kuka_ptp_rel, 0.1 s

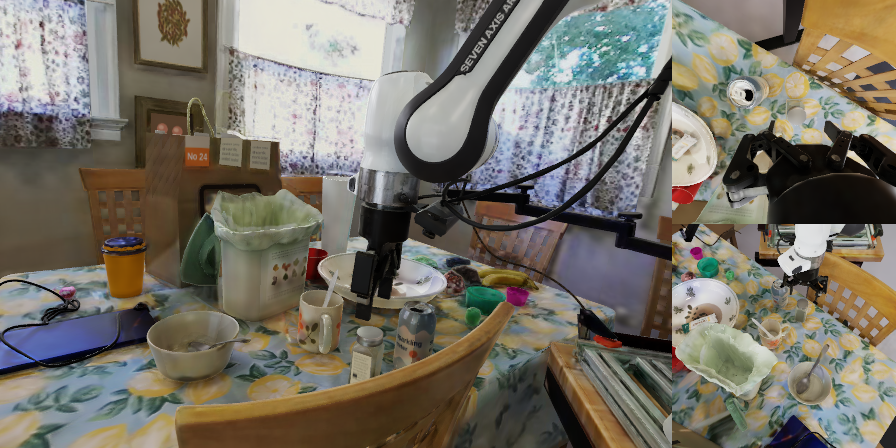R joints 7 7 -22 -147 4 154 -3, 435 -119 147, 1 0 -100, 27 96 1, 88. Camera 414 460 408, 15 -96 -22, -98 -18 8

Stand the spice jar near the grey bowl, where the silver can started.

PTP_REL {A1 -0.44, A2 2.11, A3 0.68, A4 0.15, A5 2.07, A6 1.60, A7 -1.62}
GRIP(71.8)
